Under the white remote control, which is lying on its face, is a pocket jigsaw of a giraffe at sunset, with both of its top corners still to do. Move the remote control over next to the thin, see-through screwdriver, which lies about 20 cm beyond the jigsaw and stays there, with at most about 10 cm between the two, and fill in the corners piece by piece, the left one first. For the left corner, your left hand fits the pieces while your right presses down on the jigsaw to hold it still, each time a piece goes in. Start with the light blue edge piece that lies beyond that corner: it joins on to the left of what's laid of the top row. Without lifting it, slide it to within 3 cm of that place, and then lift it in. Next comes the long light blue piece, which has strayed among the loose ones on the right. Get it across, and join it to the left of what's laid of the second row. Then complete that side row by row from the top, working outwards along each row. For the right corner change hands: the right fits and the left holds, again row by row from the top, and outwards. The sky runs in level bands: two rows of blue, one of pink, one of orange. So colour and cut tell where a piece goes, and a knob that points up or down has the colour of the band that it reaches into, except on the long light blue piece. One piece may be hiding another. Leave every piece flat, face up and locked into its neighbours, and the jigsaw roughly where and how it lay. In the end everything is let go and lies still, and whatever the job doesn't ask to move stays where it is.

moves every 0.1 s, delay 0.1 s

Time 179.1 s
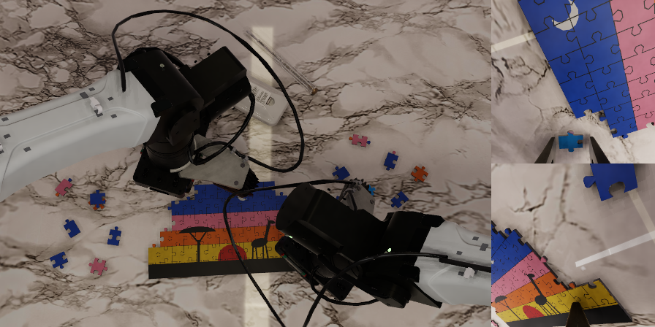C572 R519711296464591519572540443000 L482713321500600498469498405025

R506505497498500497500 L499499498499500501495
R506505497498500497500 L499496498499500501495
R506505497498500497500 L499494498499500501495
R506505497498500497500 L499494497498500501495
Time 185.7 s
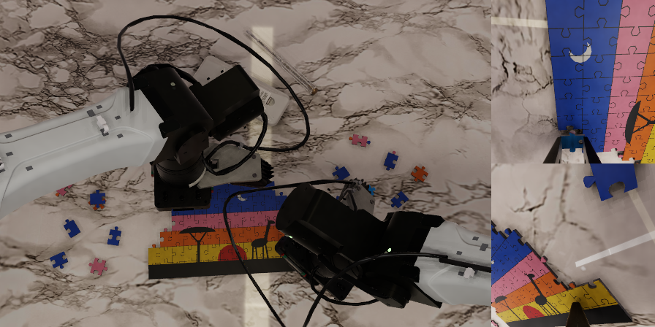C572 R519711296464591519572540443000 L486711315501600496505496400018

R506505498498500497500 L500504501
R506505497498500497500 L500503500
R506505497498500497500 L500503499
R506505497498500497500 L500502499
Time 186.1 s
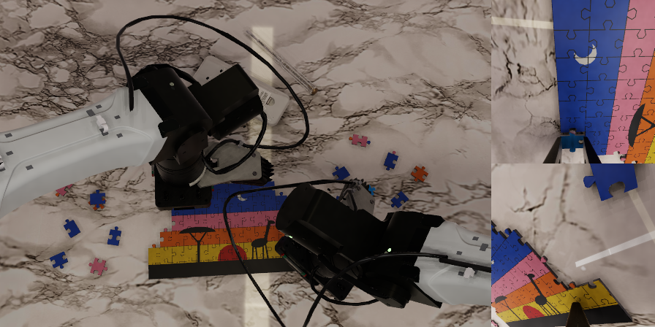C572 R519711296464591519572540443000 L486712315502600497506497400018

R506505497498500497500
R506505497498500497500
R506505497498500497500
R506505497498500497500
R506505497498500497500 L500498500499500501514
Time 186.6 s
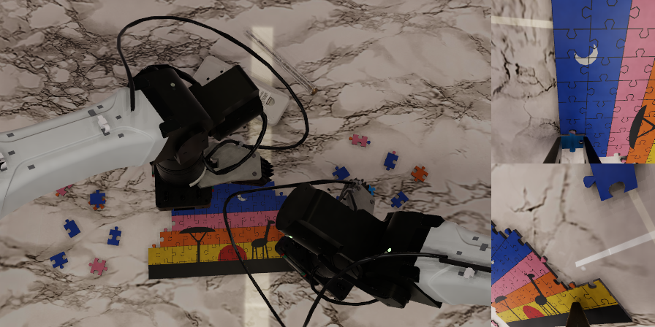C572 R519711296464591519572540443000 L486712315502600496506496400018

R506505497498500497500 L500496500499500501509
R506505497498500497500 L500496499499500501506
R506505497498500497500 L500496499
R506505497498500497500 L500485499
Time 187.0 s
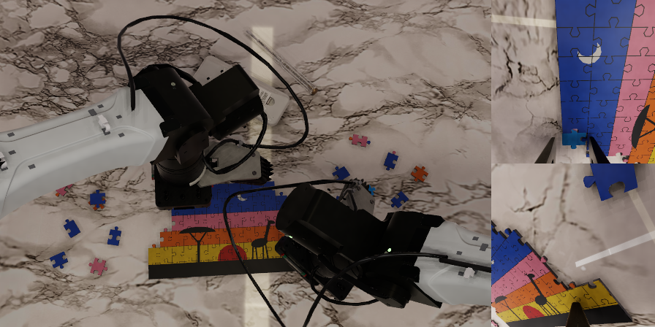C572 R519711296464591519572540443000 L486712315501600497506497400028

R506505497498500497500 L500474499
R506505497498500497500 L500466499
R506505497498500497500 L500460499
R506505497498500497500 L498465498
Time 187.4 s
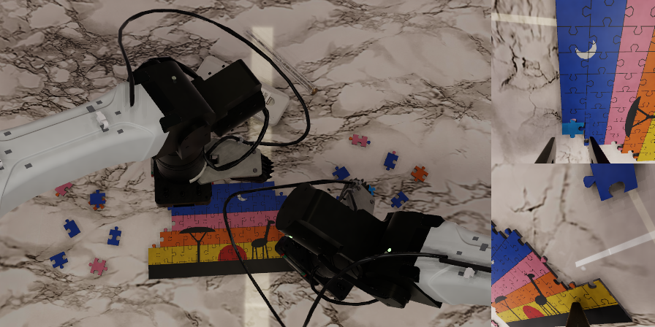C572 R519711296464591519572540443000 L486708315499600496506496400028

R506505497498500497500 L497469496
R506505497498500497500 L499477498
R506505497498500497500 L502481501502500497500
R506505497498500497500 L505483503503500496500
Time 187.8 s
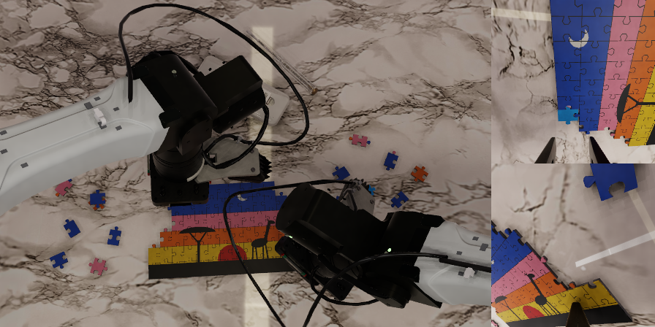C572 R519711296464591519572540443000 L484707314497600494506494400028

R506505498498500497500 L506486503503500496500
R506505497498500497500 L506489504503500496500
R506505497498500497500 L506492504503500496500
R506505497498500497500 L506492503502500496500
R506505497498500497500 L505492503502500496500
R506505497498500497500 L504492502502500497500
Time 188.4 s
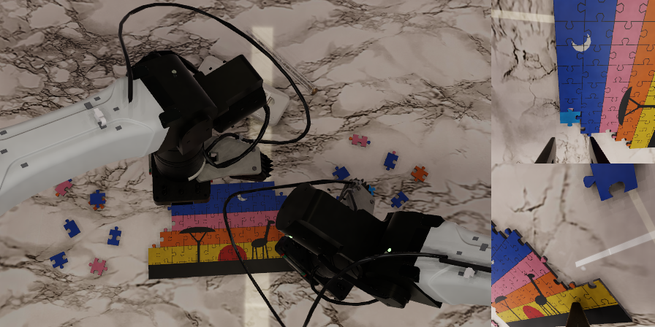C572 R519711296464591519572540443000 L485707315498600495506495400028

R506505498498500497500 L503492502502500497500
R506505497498500497500 L503492501501500497500
R506505497498500497500 L502492501
R506505497498500497500 L502492500
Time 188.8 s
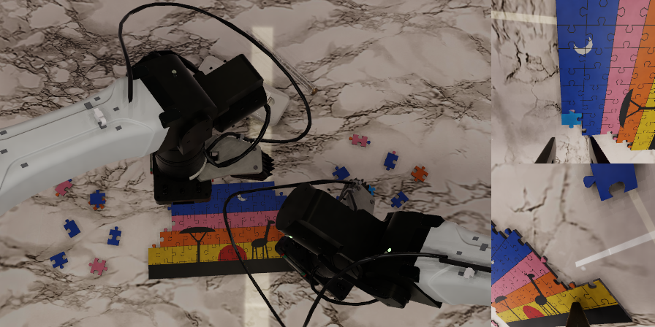C572 R519711296464591519572540443000 L486707315499600495506496400028

R506505497498500497500 L501492500
R506505497498500497500 L501492500
R506505497498500497500 L501492500
R506505497498500497500 L501494500
R506505497498500497500 L501497499
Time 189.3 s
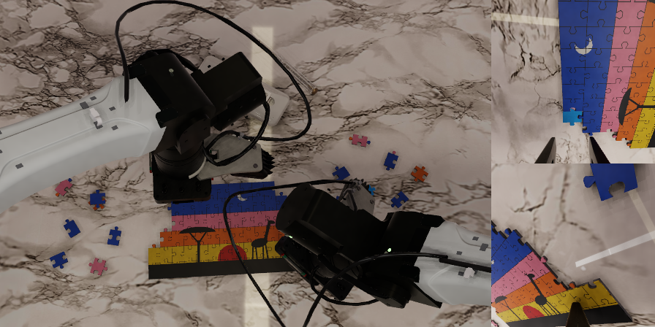C572 R519711296464591519572540443000 L486705316500600497507497400028

R506505497498500497500
R506505497498500497500 L501501498
R506505497498500497500
R506505497498500497500
